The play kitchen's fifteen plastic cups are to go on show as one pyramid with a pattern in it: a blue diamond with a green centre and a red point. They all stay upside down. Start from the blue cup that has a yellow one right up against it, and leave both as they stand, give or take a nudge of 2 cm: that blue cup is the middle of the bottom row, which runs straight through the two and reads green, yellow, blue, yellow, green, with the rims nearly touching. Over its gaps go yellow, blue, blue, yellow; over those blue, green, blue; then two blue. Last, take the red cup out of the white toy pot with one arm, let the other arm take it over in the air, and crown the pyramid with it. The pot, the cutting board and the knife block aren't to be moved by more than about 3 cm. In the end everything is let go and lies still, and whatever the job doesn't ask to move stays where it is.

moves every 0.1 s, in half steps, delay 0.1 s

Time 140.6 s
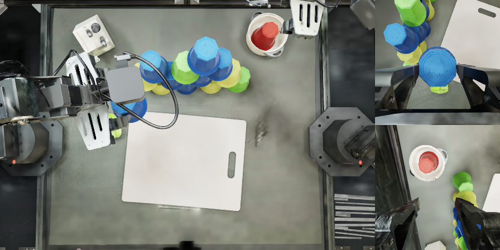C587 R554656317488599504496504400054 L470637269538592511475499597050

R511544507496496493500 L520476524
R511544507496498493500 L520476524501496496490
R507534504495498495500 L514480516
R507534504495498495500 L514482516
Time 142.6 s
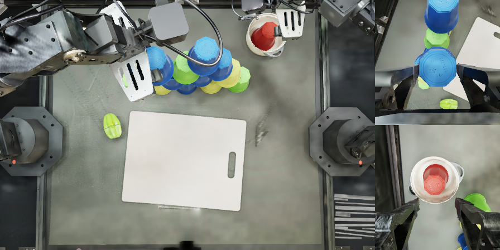C587 R557680324497600502506503400054 L484634288536592514465499594050

R509526498495498495500 L511486513
R509524498495498496500 L509486513
R511522499495498496500 L508486510502498494490
R509522498 L508486508
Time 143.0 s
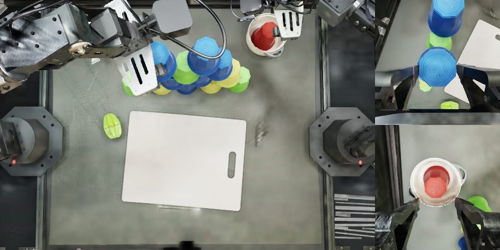C587 R558683325498600502507502400054 L485635290536592514464500593050

R507522496 L508486508
R507522496 L508486508
R507522498497498495500 L508484510
R507520498497498495500 L508484510501498496490
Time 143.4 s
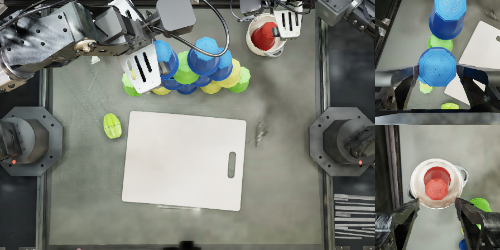C587 R558685326498600502507502400054 L487635291536592515463500593050

R509522496495498495500 L508484510
R507520496495498496500 L506484510502498494490
R507520496 L504486509502498494490
R509522496 L506484510502498494490
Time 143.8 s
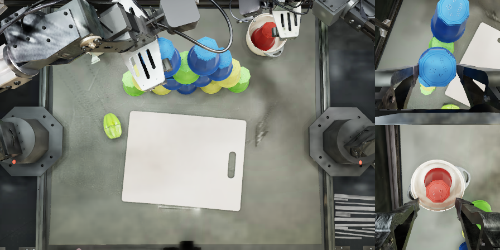C587 R558686326499600502509502400054 L488636292536592515463500593050

R509518496 L506486510
R509516496 L504484507
R508512494 L501482502
R506512493 L499482502
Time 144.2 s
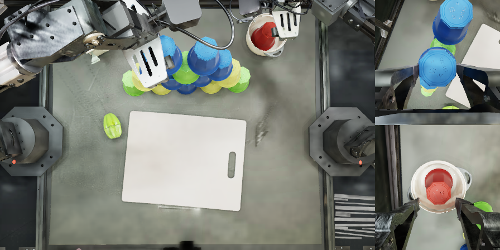C587 R558687327499600502508502400054 L488636293536592515462500593050

R506512493 L499482502
R506512493 L499482502
R505508495 L499482502
R503504497 L499482502
R503504497 L499482502
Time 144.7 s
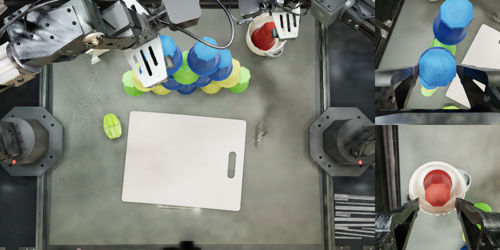C587 R559688326500600501509501400054 L488636293536592515462500592050

R503502497 L500486500
R503502497 L499488498
R503502497 L499492498
L499490498
R502502499 L499490498
R502502499 L499492498
R503502497 L499492498
R503504497 L499492498
R503502497 L499492498
L499492498
L499492498
L499492498
L499492498
L499492498
L499492498
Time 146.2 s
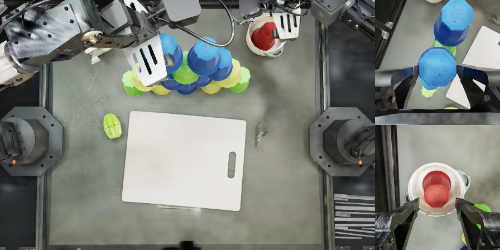C587 R559689326500600500509500400054 L489635294537592516462500592050

L499492498
L499492498
L499502498
L499516498
L499528498
L499534498
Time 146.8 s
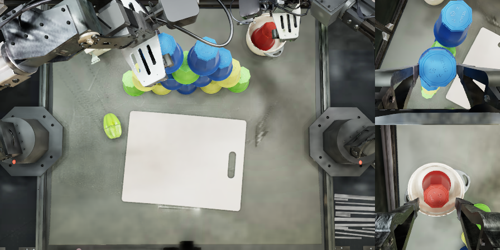C587 R559689326500600500509500400054 L489636294538591516462500592050

L499532498
L497528497
L497522497
L497518497
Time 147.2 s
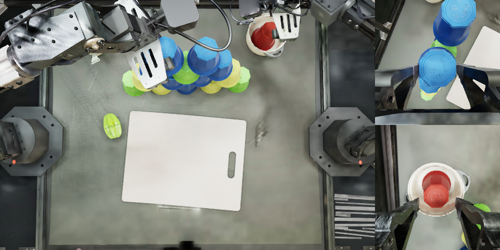C587 R559689326500600500509500400054 L489640294538591516462499593050

L497512497
L497508497
L497508497498498499514
L497508497498498499506
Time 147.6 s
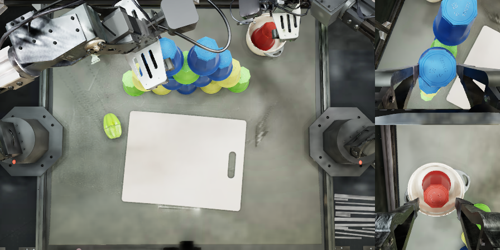C587 R559689326500600500509500400054 L489640294539591516462500593050

L498506499
L496508499
L496508499
L496508499
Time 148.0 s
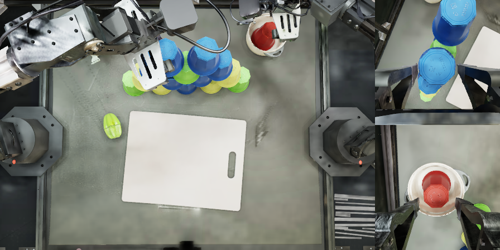C587 R559689326500600500509500400054 L489640293539591516462500593054

L498496499
L498484499
L498452499
L500432500
L495430488
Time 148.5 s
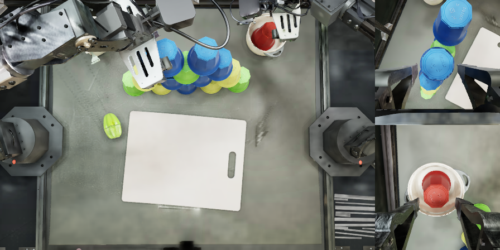C587 R559689326500600500509500400054 L488632293540590516462500592054

L488434476
L472438445
L462438413
L471458432
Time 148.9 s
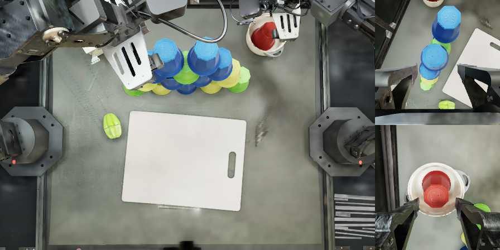C587 R559689326500600500509500400054 L483620286538591516460501592054

L487478465
L495496495
hold
hold
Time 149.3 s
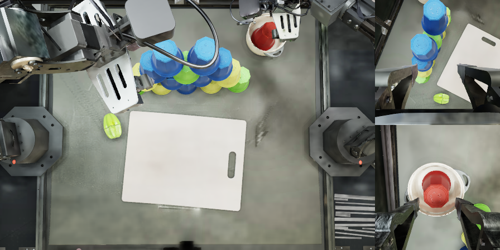C587 R559689326500600500509500400054 L482617281539591515462501592054

hold
L502502501
L508504500500502500500
L519508499501504496500
L530514498502504492500
L540522497505506491500
